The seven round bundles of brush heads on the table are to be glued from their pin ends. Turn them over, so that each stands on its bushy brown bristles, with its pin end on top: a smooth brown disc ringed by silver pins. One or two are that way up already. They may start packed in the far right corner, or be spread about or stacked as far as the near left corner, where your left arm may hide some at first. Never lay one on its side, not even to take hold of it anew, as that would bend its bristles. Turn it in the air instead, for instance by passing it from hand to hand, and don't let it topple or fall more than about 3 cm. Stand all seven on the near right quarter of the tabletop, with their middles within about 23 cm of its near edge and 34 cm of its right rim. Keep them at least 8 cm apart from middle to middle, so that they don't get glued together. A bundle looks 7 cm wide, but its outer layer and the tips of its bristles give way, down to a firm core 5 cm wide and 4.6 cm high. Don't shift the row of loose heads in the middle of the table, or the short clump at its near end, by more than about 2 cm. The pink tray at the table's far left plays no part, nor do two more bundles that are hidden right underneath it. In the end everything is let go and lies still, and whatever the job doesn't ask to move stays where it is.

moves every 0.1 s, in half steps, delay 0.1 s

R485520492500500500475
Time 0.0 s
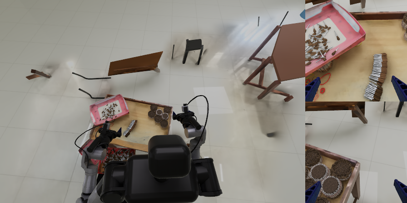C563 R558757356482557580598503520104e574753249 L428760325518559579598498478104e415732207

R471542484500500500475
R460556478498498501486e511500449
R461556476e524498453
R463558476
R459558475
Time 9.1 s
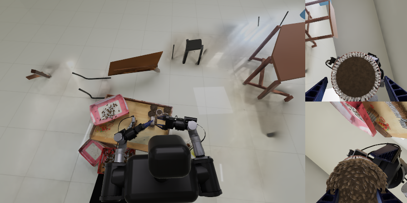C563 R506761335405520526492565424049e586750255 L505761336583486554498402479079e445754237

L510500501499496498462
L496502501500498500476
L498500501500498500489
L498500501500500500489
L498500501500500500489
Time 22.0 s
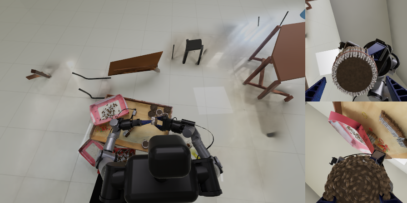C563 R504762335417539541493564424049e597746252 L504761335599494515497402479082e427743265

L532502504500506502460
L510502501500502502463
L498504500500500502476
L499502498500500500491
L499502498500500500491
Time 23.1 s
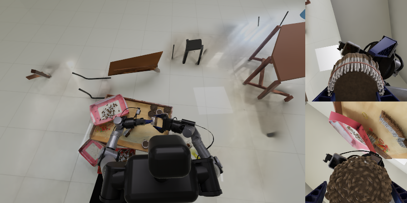C563 R504762335417539541493565424087e599745251 L508761335599495513497402480048e428743268

R545480476 L457510489503502505490
R561490487502496499500 L467522475508506518490
R561502497503494495500 L490530458513510530490
R556524514507488487485 L508526451516512533490
R544534522513478481485 L512526452516512533490
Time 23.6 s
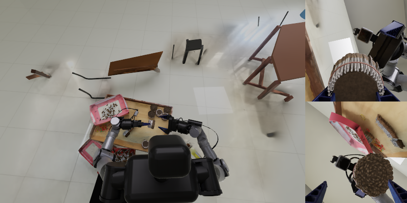C563 R516761333417540538498567425084e605741250 L503766329599510508511404473048e423741265

R535538532516476479491 L514524452516514533490
R527538532516476479500 L516524454518514534490
R521540530514476479500 L518524455518514534490
R519538530514474479500 L518522455516514533490
R517538531516474479500 L518522455516514533490e486490497
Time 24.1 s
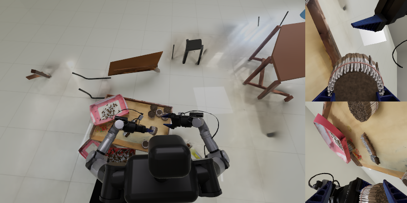C563 R524772340418552524530574440073e606736265 L506775316591542500538418457048e414736262

R517540531516474479500 L518522455518514534490e491490502
R517540531514474477500 L518520455516514533490
R515540531514476477500 L518520455516514533490
R512536528516474479500 L519520457518514534490
R513534524514474479500 L520524455518516534490
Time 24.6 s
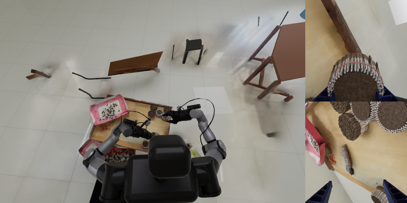C563 R528781347425564516554574460073e602732278 L509781306575567499554438443048e412734264

R511528523514474479500 L519526459517516531490
R510524519516474479500 L519526459517516531490
R506522516516474479500 L518530461516514533490
R507520514516474477500 L520532464516514533490
R505516512516474477500 L517536467516516533490
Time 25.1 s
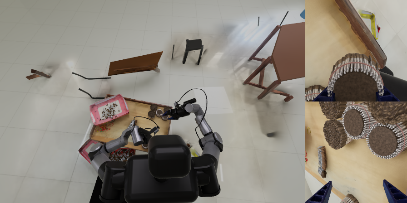C563 R531788352436576509575565485073e597727289 L512790297550587503562466429048e420735271

R504514509516474479500 L514538470516516533490
R502514509514474479500 L510542476516514533490
R502512509514474477500 L509548482516514533490
R502510507516472477500 L507556489511510523490
R501508504516472479500e483498510 L503562495506506516490
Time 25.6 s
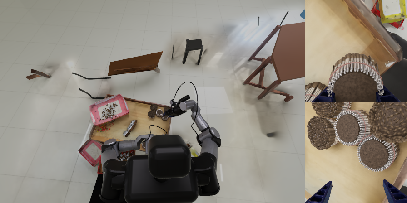C563 R533792355451587507587548513073e592723295 L514801291524597511559495419048e435740277

R499506504516472479500e483500508 L500550500504502509490
R497504505516474479500 L502534499
R499504504516474479500 L501516502
R498504501516472479500 L502506500
R500504502516472479500 L504500501500500498529
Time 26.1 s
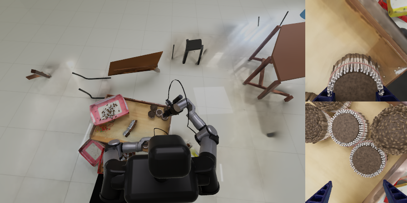C563 R534794356467594510588527539073e589722297 L514810290518598513558500418048e439742277

R498504501516472479500 L504498501500500498529e498492510
R498504501516472479500 L501498502500502498520e497492512
R497504503516472479500 L501496502
R499506504512480485500 L497478497
R498506501509486490500 L493458494
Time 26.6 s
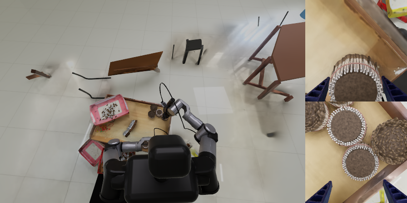C563 R535795358482597518579504561073e587720299 L514810290519597512557499418075e439741278

R498504501503494495500 L493448496
R496500501 L495454497
L494462499
L494470499e496474530
L496476499e497470534
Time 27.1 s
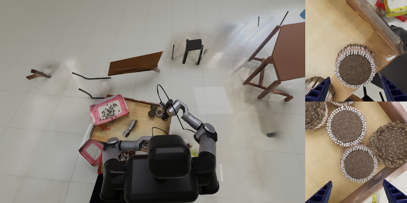C563 R535796358484597520577500564073e586720299 L512799289519597512557499418075e437739280

L498480500
L499484498
L496486499
L498488500e499472529
L498488500e500468533
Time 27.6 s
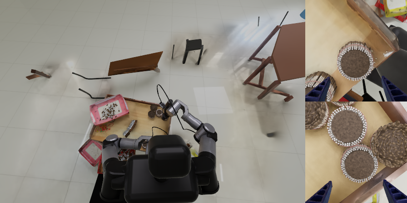C563 R535796358484597519577500564073e586720299 L511795288519597512557499418075e437735284

L498488501
L496490499
L496494499
Le501480519
Le501480519
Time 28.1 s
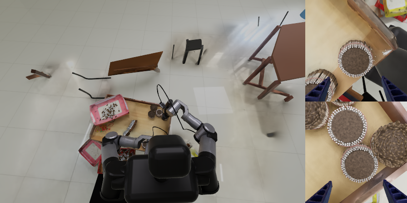C563 R535796358484597519577500564073e586720299 L511793288519597512557499418075e436731288

hold
hold
hold
R497524505501500502500 L486476507
R493546511 L474452514
R496560509 L465450532501498496500
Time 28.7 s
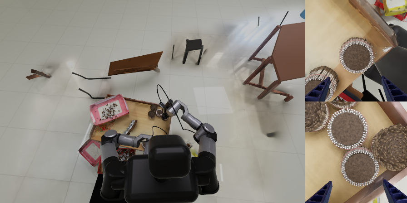C563 R534800359483596520576500564073e584722299 L508789289519597512557499418075e431726289

R495558511 L461460540500496494500e438446509
R496548507 L458468545494492482513e409444485
R499538506 L459468547490490473513
R500520506500500500465 L453472548489484470507
R501508502500500500465 L457472549488484468500
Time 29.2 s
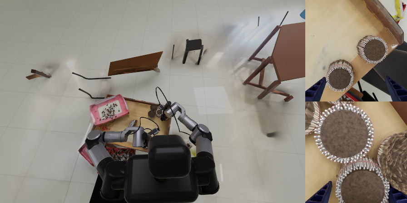C563 R533810361483597520577500564067e579724299 L499781298533594508560486421087e414715286

R499500504502500500478 L455474548488484466500
R500500502502500500491 L454476552488482466500
R500500502500500500491 L452478552488482468500
R501500502500500500490 L451476554487482470500
R500476500 L454478550488482468500
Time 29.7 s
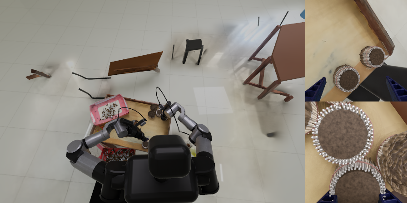C563 R533811361483597520576500564048e579724299 L488773309560580503560458432087e397706270

R499454498 L457480549488482468500e489514464
R491446479 L461486542486482467500
R484452459 L468486535486484467500
R479470443500494500490 L474488529486484467500
R480482441 L477488525488484468500
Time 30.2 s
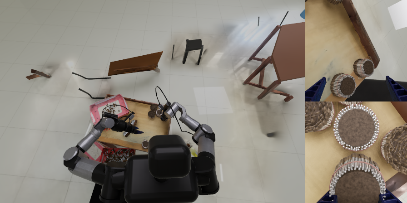C563 R531801355483597520577500564048e584724298 L479768318580559503551433446087e395710262

R481494437e517526473 L481492520486484467500
R481498437502496500490e513528472 L483494518486484467500
R476502434 L487496517486484467500
R479504437 L488496515486484467500
R481514437498496500490 L491496512486486466500
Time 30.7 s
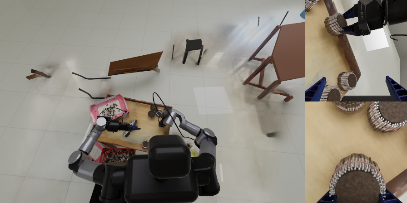C563 R526800340482596520575500566048e588729292 L476765323594533509534415460087e399720259

R482522440 L491496510486486466500
R487536455 L491498510486484467500
R489548468 L491498510488484468500
R495542486 L493498511488486468500
R500532494 L493496511487488470500
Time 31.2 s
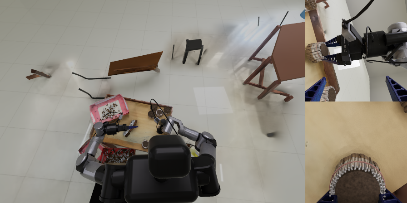C563 R522808328482597519574500567048e588733287 L474764325598503519507403475087e406730257

R502516500500498500528 L493498511491492479500
R500506498500498500528 L494498509495494488500e518518501
R500500500500500500520 L496496507498496493500
L497498503
R507470496
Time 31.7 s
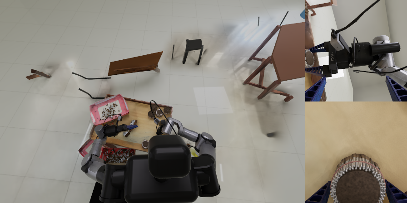C563 R522810328482596519574500568075e588734286 L473763326597493524498402480087e410735257

R513442491
R509448498e513494499
R512456518502500500495e509492504
R523452533502500500495
R519462532
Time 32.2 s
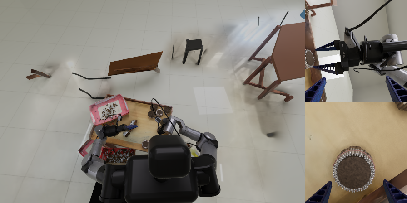C563 R526800329482597519574500568072e591732287 L472763326597493524498402480087e410735257

R517478539502502500500
R520486551500502502500
R527488571503506503500
R527494571504506501500
R526500569
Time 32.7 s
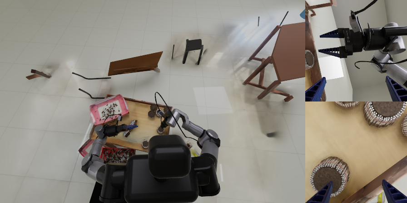C563 R531795341481596521575500567071e592727291 L472763326597493524498402480087e410735257

R525502570501504502500
R523502566501506502500
R521502563501506502500
R515502553503504503500
R517502548
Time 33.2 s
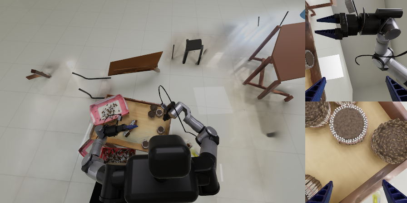C563 R537795358480595523577500564071e590724295 L472763326597493524498402480087e410735257

R511502538501504502500
R508500535501506502500
R508502527501504502500
R506500524503502503500
R506500518503504503500
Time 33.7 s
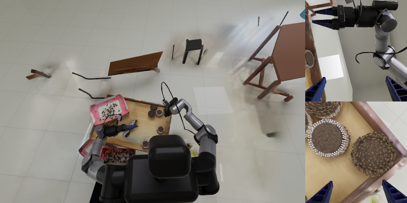C563 R539796366480594526579500562071e587722297 L472763326597493524498402480087e410735257

R504498516
R504500516502504500500
R502500515503504503500
R501500511
R504500509501504502500
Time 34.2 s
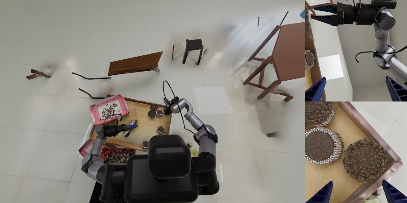C563 R540796370479593529580500560071e587722298 L472763326597493524498402480087e410735257

R504500509
R504500509502504500500
R501500511
R501500511
R500498506
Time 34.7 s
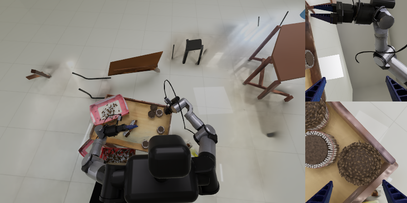C563 R541796372479593530582500558071e587722298 L472763326597493524498402480087e410735257

hold
hold
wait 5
R491504512501500502500
R482510522
R484518521
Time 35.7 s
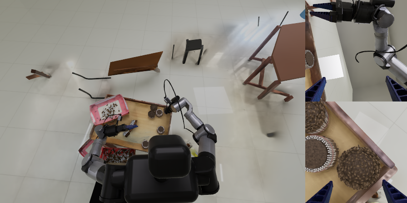C563 R540797374478592531582500558071e585722299 L472763326597493524498402480087e410735257

R490524514
R499520506
R501516502
R503516503
R502516500
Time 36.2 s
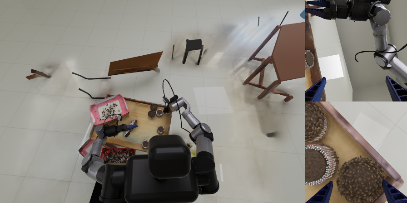C563 R538801377477592531582501558071e580722300 L472763326597493524498402480087e410735257

R504514501
R504514499
R504514499
R504516499
R504512499
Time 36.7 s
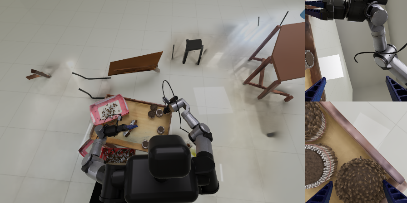C563 R538804377477592531582501558071e579722300 L472763326597493524498402480087e410735257

R504510499
R502512500
R502510499
R504504499
R504502501
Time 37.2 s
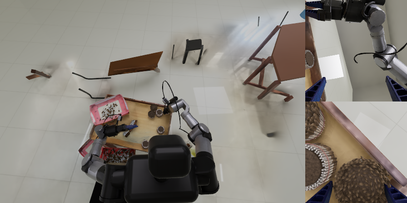C563 R537806377477592531582501558071e578723300 L472763326597493524498402480087e410735257

R504502501
R504502501
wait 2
R504506499
R504512499500502500500
R504514499
R503514497499502498500
R500508498499500498467
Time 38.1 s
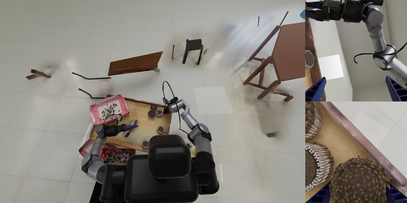C563 R539808377479593531582500557071e577723300 L472763326597493524498402480087e410735257

R498502500500500500467
R498500500500500500480
R500500500500500500491
R500500500500500500491
R500500500500500500491
R500476498497502503490
R499450498497504505490
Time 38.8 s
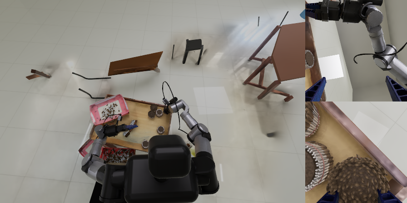C563 R539808376479593530582500557048e577723300 L472763326597493524498402480087e410735257

R490436491490512514490
R478440480484518523490
R479450476481522524490
R480460474481522524490
R478472474481522524490 L517500504
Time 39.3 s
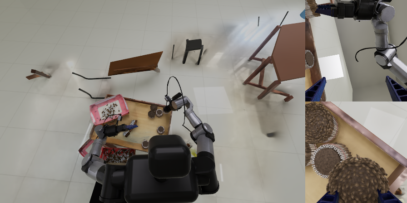C563 R535795372468592523588520543048e582721300 L472763326597493524498402480087e410735257

R482476475480522524490 L533498508
R482480475480522524490 L538498505
R483480477480522524490 L532498504
R484482475480522524490 L528498505
R484482475481522524490 L526498504
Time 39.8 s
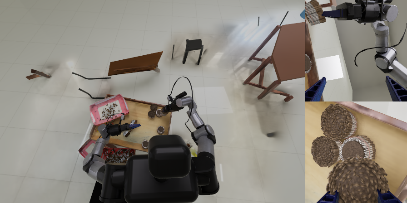C563 R530789365452587514587545519048e585722298 L479763328597493524498402480087e412736257

R484484473481522524490 L522498503
R482484475480522524490 L520500503
R482482475480522524490 L518500502501500502500
R480480474481522524490 L516500502
R480482474481522526490 L512500501
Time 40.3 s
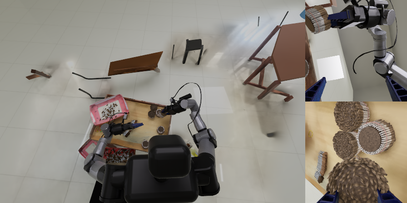C563 R524784358436576511575565489048e588728293 L485762330597493524498402479087e413737258

R481480477481522526490e502532468 L512502501
R481480477481522524490e500534467 L512500501
R479478476481522524490 L510500501
R479478476481522526490 L508500502
R481480477481522526490 L508500502
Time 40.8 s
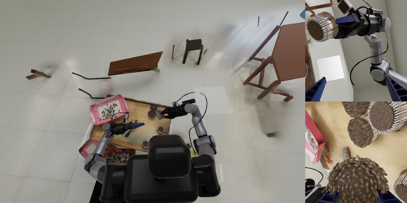C563 R520779353424564513557575466048e590735285 L487762330597493524498402479087e413738258

R480478474480522524490 L508500500
R478474472481522524490 L508500500
R475468469483522527490 L508500500
R474466464481522526490 L508500500
R472464464481520524490 L508500500
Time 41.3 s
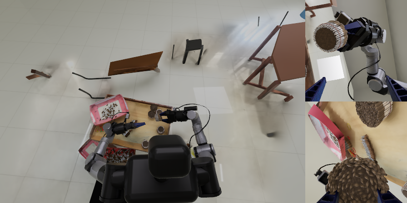C563 R514773346415548519530576443048e590742273 L489762330597493524498402479087e414738258

R475466467482520522490 L508500502
R485478480490512514490 L504502501
R488480482490512514490 L502502499
R487476484487516517490
R486480482488514515490
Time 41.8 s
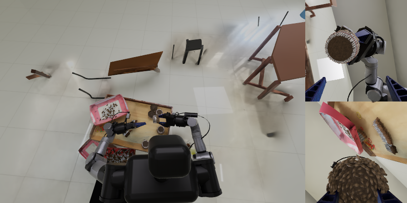C563 R510767339411537526509571430048e588748261 L490762331597493524498402479087e414738258

R489484487493510513490
R492486490496506509490
R494488490496506507490e510500484
R495488495497504505490e514498487
R494494490497502503490
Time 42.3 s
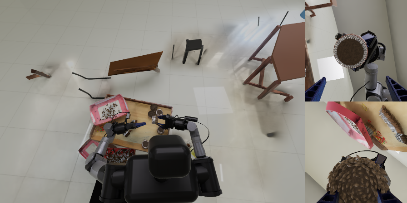C563 R507763336410531531497566425048e587750254 L490762331597493524498402479087e414738258

R494492492497504503490
R494492492497504503490
R494492492497502503490
R497496495
Re511496499
